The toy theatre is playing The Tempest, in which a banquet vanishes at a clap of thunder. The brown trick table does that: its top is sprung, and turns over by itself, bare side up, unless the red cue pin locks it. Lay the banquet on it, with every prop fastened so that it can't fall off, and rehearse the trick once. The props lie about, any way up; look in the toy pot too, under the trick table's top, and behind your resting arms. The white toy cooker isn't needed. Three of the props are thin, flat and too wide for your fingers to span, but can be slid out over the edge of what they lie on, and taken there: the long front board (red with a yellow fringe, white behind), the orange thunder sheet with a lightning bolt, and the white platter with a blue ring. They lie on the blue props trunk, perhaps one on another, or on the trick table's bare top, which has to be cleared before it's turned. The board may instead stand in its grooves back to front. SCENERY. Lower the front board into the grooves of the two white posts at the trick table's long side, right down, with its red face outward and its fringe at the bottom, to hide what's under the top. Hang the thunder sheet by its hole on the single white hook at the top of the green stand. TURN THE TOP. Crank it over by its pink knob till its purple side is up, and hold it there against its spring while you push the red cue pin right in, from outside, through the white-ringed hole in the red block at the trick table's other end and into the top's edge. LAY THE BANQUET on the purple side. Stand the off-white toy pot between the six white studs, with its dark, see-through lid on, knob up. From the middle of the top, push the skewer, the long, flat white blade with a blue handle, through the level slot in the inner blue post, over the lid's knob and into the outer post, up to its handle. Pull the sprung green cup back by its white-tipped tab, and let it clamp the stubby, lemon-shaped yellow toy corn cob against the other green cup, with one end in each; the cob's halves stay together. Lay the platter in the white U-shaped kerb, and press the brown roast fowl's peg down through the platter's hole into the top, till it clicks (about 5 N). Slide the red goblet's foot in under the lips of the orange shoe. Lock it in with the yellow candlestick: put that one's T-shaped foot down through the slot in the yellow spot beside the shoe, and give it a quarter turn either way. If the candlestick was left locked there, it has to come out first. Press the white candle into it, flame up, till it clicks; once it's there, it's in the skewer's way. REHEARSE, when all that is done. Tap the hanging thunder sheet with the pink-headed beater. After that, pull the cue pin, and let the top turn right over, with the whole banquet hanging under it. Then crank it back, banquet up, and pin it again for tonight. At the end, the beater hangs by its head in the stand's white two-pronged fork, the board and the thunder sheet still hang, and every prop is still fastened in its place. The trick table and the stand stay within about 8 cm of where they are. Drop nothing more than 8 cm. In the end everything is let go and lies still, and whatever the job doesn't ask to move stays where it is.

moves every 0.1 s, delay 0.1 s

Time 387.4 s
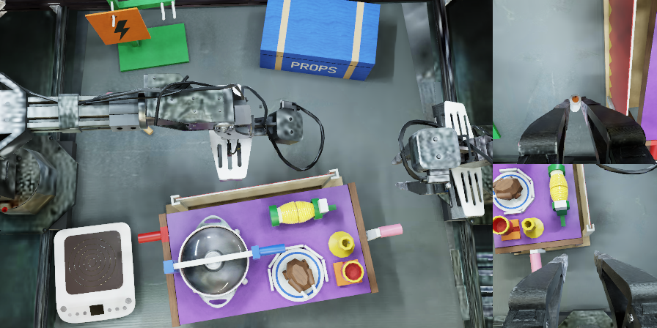C578 R558665280443582497492498600028 L494696297503600504506504400011

R515507512500501505500 L525477475500501486490
R514510511499502505500 L525478475500501486490
R517514512499501505500 L529476474500500484490
R521516515499501507500 L534473470500500482490
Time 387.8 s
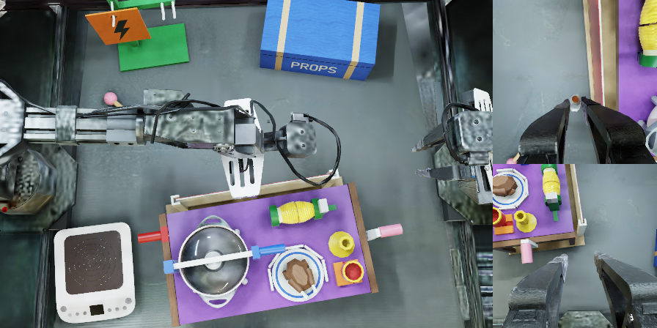C578 R566666285434575496493498600028 L503693290517598505508503400011

R513513511499502504500 L524478474500502486490
R504510505 L525480474500502486490
R497508499 L529480472500500485490
R496507499 L534478469500500483490
